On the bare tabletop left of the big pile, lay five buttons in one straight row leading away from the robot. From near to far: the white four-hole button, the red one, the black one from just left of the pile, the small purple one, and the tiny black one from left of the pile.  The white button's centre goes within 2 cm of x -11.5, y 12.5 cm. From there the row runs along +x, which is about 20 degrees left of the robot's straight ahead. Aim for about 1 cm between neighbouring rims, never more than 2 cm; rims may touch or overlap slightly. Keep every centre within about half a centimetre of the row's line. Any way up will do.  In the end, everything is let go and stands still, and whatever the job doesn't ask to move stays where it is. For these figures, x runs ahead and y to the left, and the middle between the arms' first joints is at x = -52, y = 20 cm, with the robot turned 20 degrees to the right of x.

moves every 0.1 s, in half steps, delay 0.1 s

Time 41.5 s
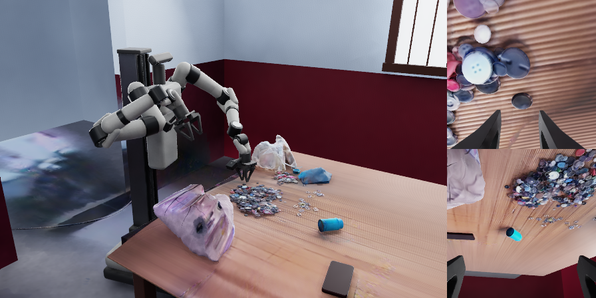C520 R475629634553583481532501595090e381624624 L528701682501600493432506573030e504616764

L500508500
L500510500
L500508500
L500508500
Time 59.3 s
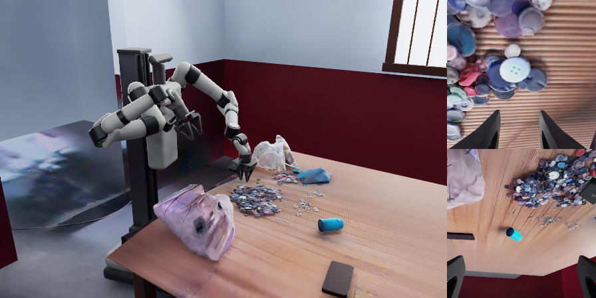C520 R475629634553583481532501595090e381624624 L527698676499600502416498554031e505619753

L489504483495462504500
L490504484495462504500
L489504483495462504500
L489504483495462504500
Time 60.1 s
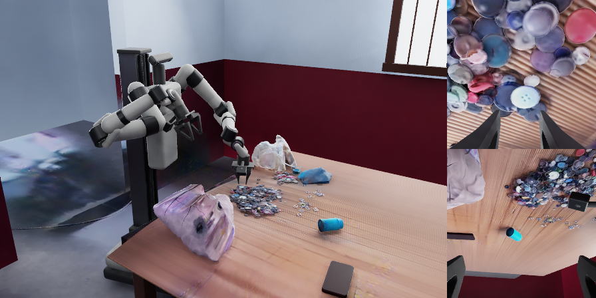C520 R475629634553583481532501595090e381624624 L525700672498600497401498511031e502630747

L499510498
L501510497
L502508495
L501502491
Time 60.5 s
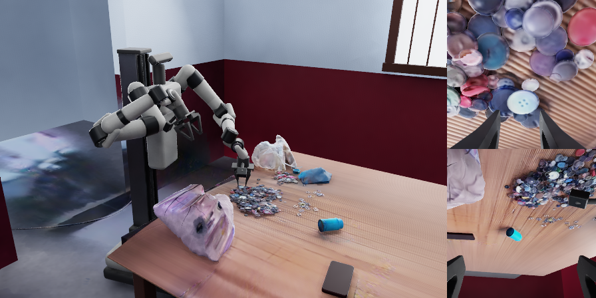C520 R475629634553583481532501595090e381624624 L524703673497600497401497510031e501631746

L501498491
L500498494
L501498496
L501498496
L501498496
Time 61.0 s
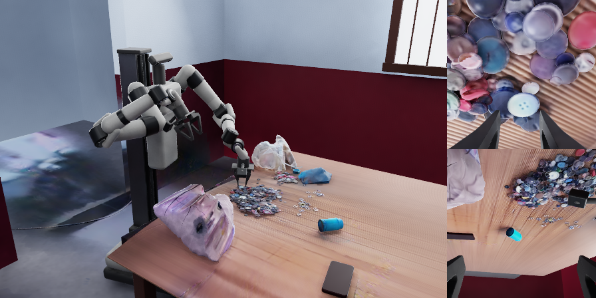C520 R475629634553583481532501595090e381624624 L524703673497600496401497510031e501631746

hold
hold
L499498496504500492500
L497500492505500485500
L492500490508500482500
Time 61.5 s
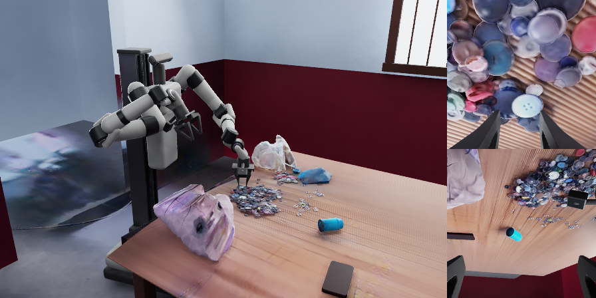C520 R475629634553583481532501595090e381624624 L525702671502600497401502510031e500632745

L494502496507500489500
L495502498507500489500
L500502500507500485500
L496502499507500489500
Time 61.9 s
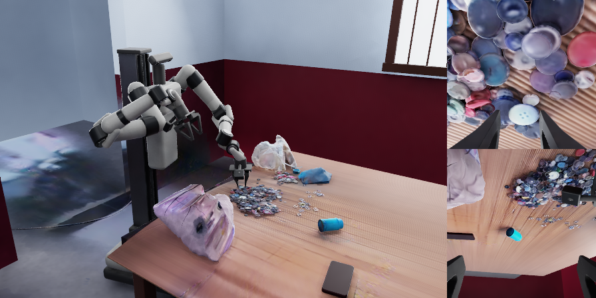C520 R475629634553583481532501595090e381624624 L524703670511599501401510511031e500632742

L497502499504498494500
L499506504
L498510507
L498512507
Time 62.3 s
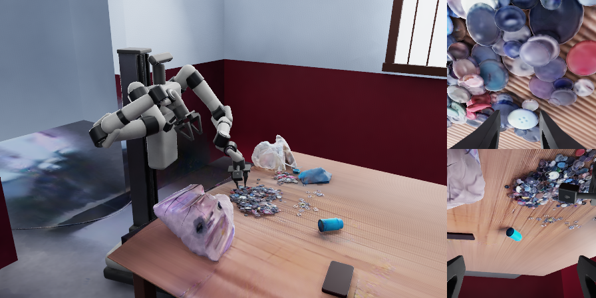C520 R475629634553583481532501595090e381624624 L524703669513599502401512511031e499633740

L498512507
L499510504
L498512505
L500500500500500500500
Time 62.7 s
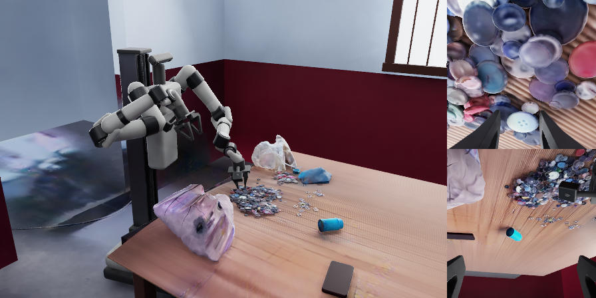C520 R475629634553583481532501595090e381624624 L524704669514599502402514511031e499633740

hold
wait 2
L497498503504510505500
L496494506505520509500
L495496508505516507500
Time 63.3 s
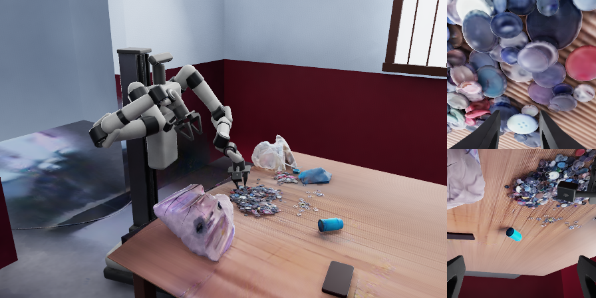C520 R475629634553583481532501595090e381624624 L523703668511599501402511518031e499632740

L502498516
L497504510
L495506504
L497504503
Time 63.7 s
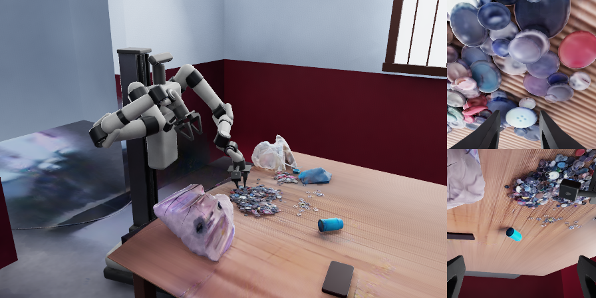C520 R475629634553583481532501595090e381624624 L524703669511599502403511520031e500630741

L496502501
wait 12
L501502502
L499506503
L499508503
L499510503
L499512503
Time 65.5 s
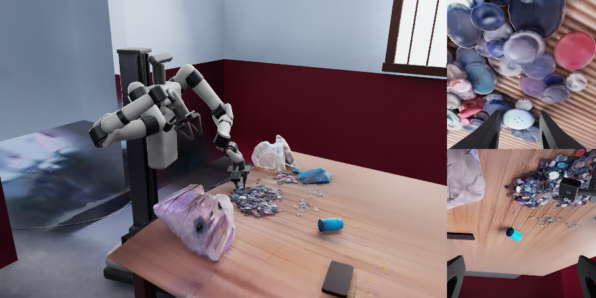C520 R475629634553583481532501595090e381624624 L523704670511599502403510520031e500630741

L500500500
hold
L500498500
hold
L500500500
L498502501
L498502501500500500485
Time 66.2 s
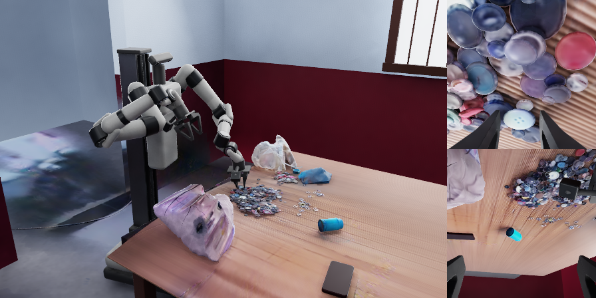C520 R475629634553583481532501595090e381624624 L523704670511599502403510520031e500630741

L500502500500500500485
L501502502500500500492
L500502500500500500494
L500502500500500500494
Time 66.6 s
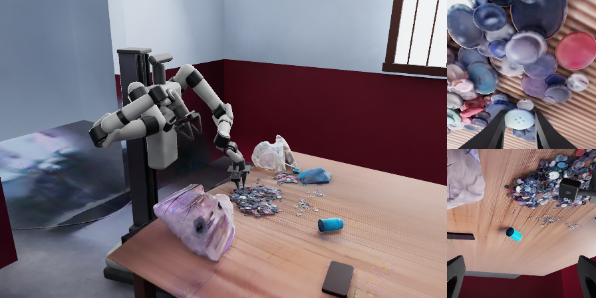C520 R475629634553583481532501595090e381624624 L523703669511599502403511520024e500630741

L500500500500500500494
L500502500500500500504
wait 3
L500492500
L500484500
L501472502
L501464502
L512466521499508498500
L515472541498518501500
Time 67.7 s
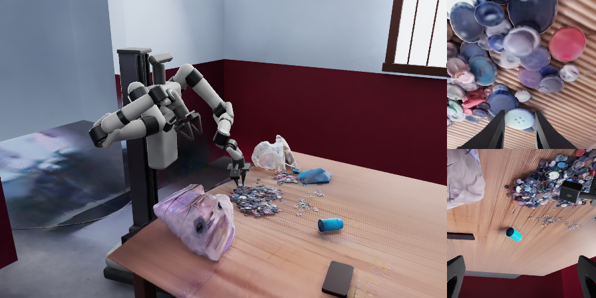C520 R475629634553583481532501595090e381624624 L522699670511599501403510523024e502627745

L523486568499524504500
L531492578499526503500
L524494561501520502500
L521502558501518502500
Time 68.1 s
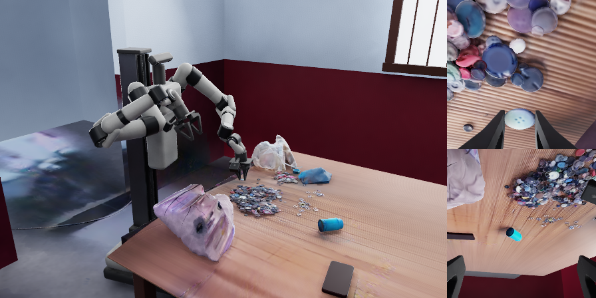C520 R475629634553583481532501595090e381624624 L527699684508600500408508538024e504622759

L517504551499522503500
L515504548497520503500
L517502541500510500500
L510506522498510501500
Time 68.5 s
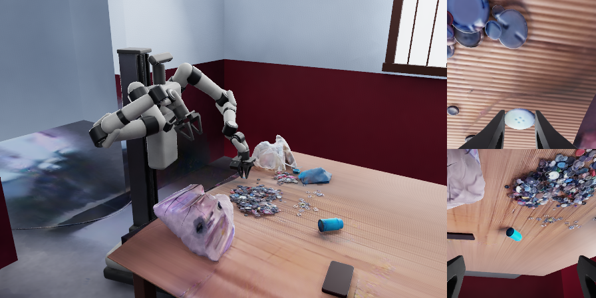C520 R475629634553583481532501595090e381624624 L529701693505600499413505549024e503619768

L508510510497512499500
L510512511497510499500
L509512514500506500500
L512510515500504500500
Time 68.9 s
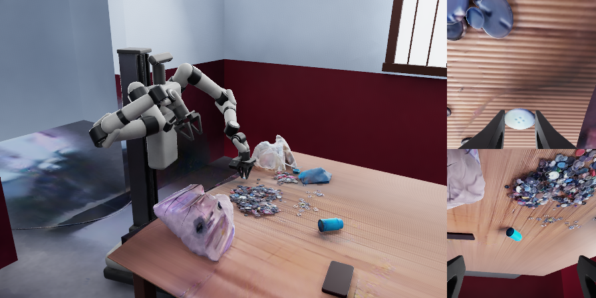C520 R475629634553583481532501595090e381624624 L529703694503600496417504556024e503618771

L509504507499506498500
L510504503
L511506502
L506508500
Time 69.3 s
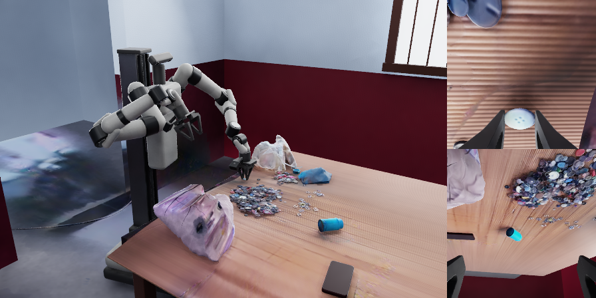C520 R475629634553583481532501595090e381624624 L529705695502600496419504558024e502618772

L506506498
L506504498
L508500497
L508500499
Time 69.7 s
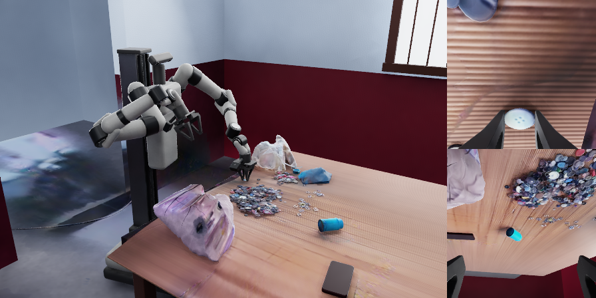C520 R475629634553583481532501595090e381624624 L529706696502600496418504558024e502619772

L508500499
L506500500
L508500499
L508500499
L508500499
L508500499
L508494499
L508488499
L506488500499500496514
L506490498499500496512
L505492496499500498508
L506492498
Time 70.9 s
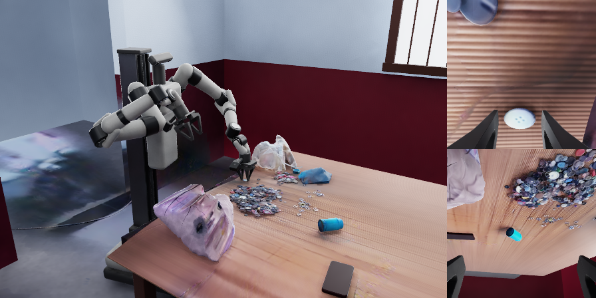C520 R475629634553583481532501595090e381624624 L529706695502600496419504558034e502619773

L506492498
L508492497
L506482498
L504472499
L494466479500508500500
L484466461501514502500
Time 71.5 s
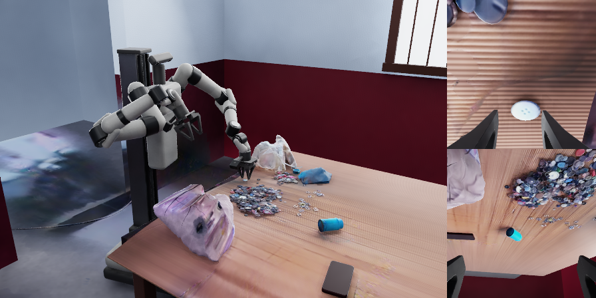C520 R475629634553583481532501595090e381624624 L530702695504600496419505559034e503617771

L472472442499520504472
L467476427498526505472
L471482438499522504485
L474490441501520504505
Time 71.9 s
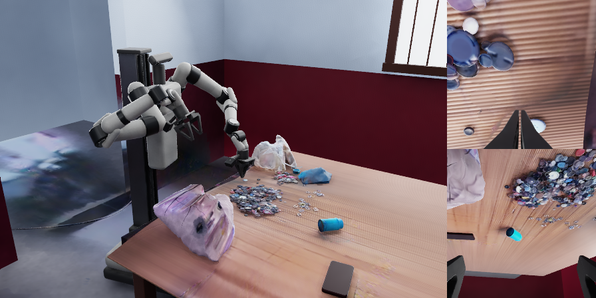C520 R475629634553583481532501595090e381624624 L524697683499600495428503570000e504616766

L472492436501522504505
L473492437499522503505
L472494436499522503505
L476498439501520504505
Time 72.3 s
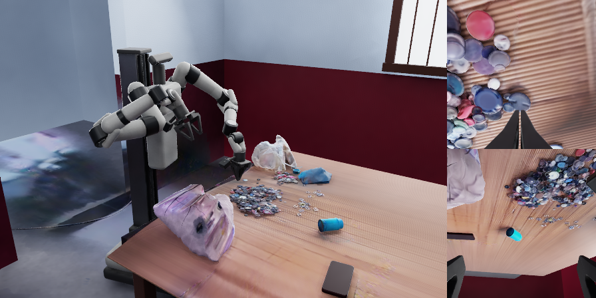C520 R475629634553583481532501595090e381624624 L519696672496600495438501579001e505617757

L474498441501518504505
L481496460498512501505
L489500470498510501500
L490506472501510502500
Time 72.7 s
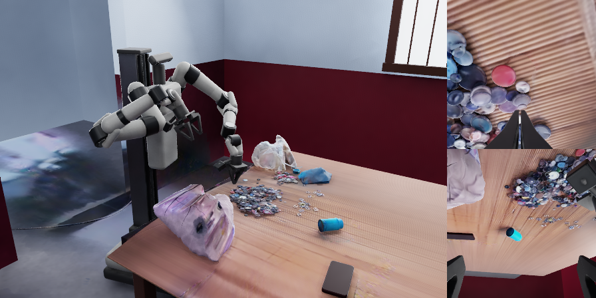C520 R475629634553583481532501595090e381624624 L514696663494600495446501584002e505618749

L493508475501508502500
L486504473498510501500
L488504479498508501500
L495504485
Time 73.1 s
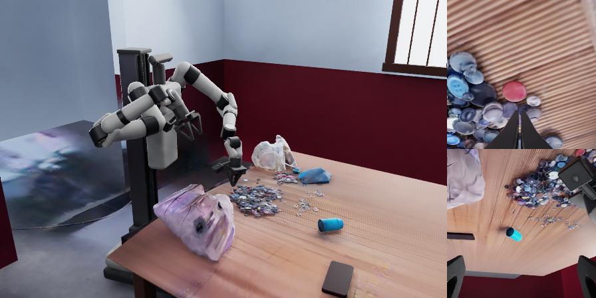C520 R475629634553583481532501595090e381624624 L513697659493600496451500587002e504619746

L497504491
L498506494
L501510497
L501512497
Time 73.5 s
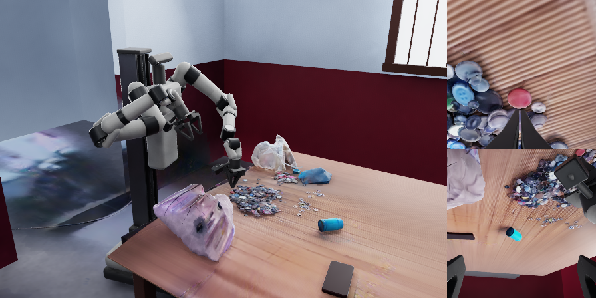C520 R475629634553583481532501595090e381624624 L513698658493600496451500587002e504619745

L499512498
L499510498
L499506498
hold
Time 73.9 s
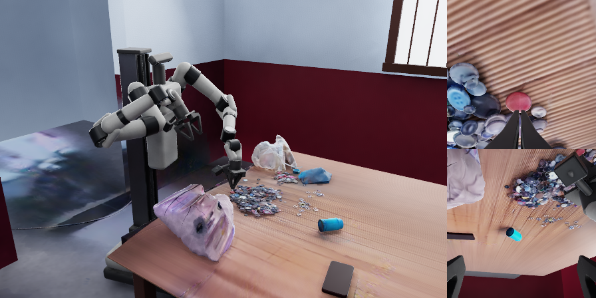C520 R475629634553583481532501595090e381624624 L513699658493600497451499587002e504620745

hold
hold
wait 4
L499504498
L497504499
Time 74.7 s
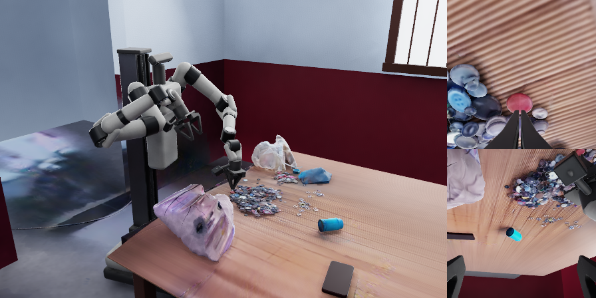C520 R475629634553583481532501595090e381624624 L513700658493600496451500587002e504621744

L497508497
L497508497
L497506497
L497506499
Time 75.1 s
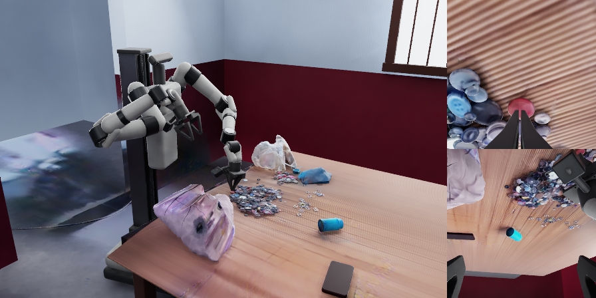C520 R475629634553583481532501595090e381624624 L512701657493600496451500587002e503621744

L500508500
L501510502
L498510501
L498510501
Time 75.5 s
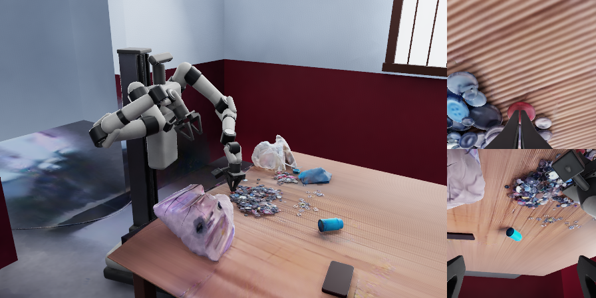C520 R475629634553583481532501595090e381624624 L513703657493600496451500587002e503622743

L498510501
L500500500
L500500500
hold
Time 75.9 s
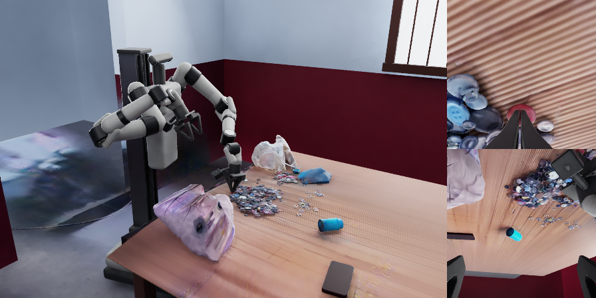C520 R475629634553583481532501595090e381624624 L513703657493600496451500587002e503622743

hold
L496502501
L492502503
L487502505
L481502505
L479504506
L483504506
L489494504
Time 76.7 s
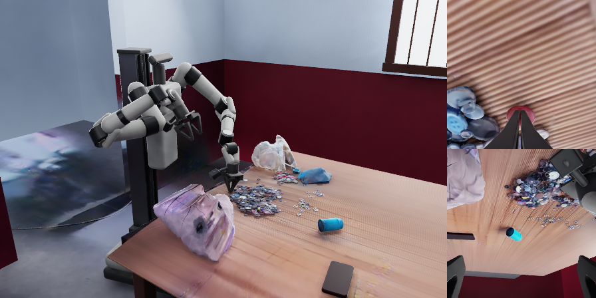C520 R475629634553583481532501595090e381624624 L510703656493600496452501588002e503622743

L493486505
L499478504500498500533
L504472505500498500533
L506484504502498499520
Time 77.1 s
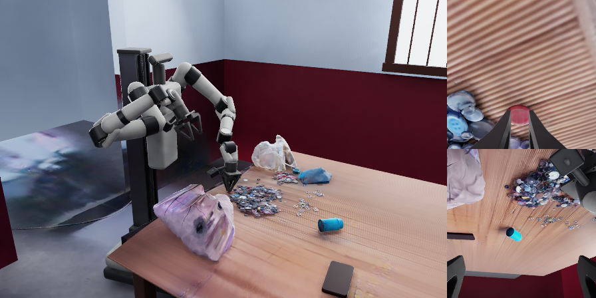C520 R475629634553583481532501595090e381624624 L508700656493600495453501588031e503622744

L504498505
L501506504
L503508503
L503504503
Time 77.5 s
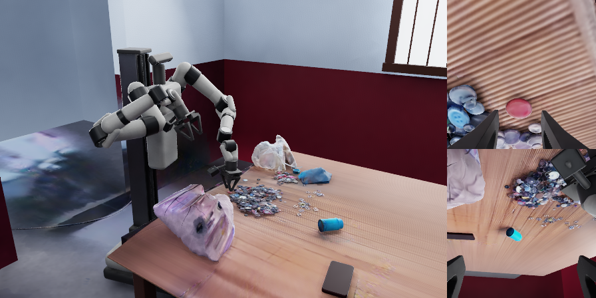C520 R475629634553583481532501595090e381624624 L509700657494600496452501588034e503621744

hold
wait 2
L500504500
L500508500
L499512498
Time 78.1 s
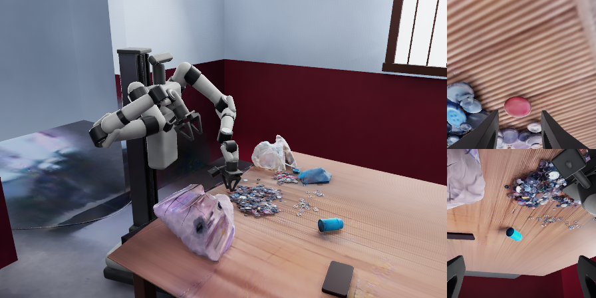C520 R475629634553583481532501595090e381624624 L509701657494600496452500588034e503621744

L499510498
L499508496
L501508497
L501510497
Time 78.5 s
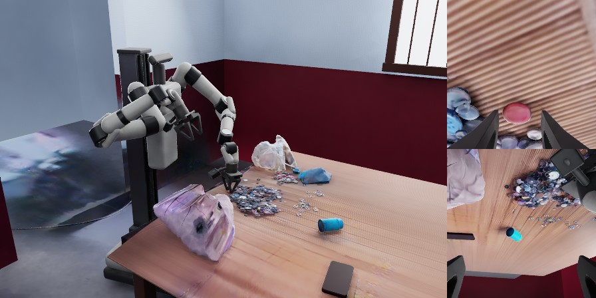C520 R475629634553583481532501595090e381624624 L509703657493600497451500587034e503622743

L500512500
L497512499
L500500500
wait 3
L499500498500500500482
